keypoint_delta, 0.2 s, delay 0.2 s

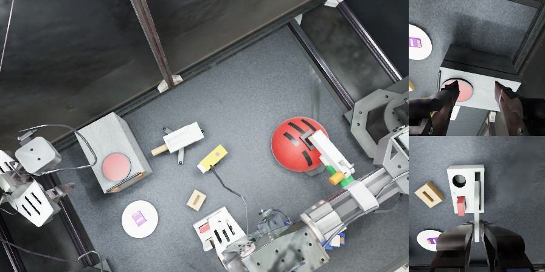R 30 639 -141, -18 98 -8, 47 1 -88, 5. L -306 561 7, 19 96 19, -69 0 72, 44. Camera 753, 0 99 17, 100 0 0

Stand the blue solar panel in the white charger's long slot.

R502505500504501497500502507 L500500500497500503503500497
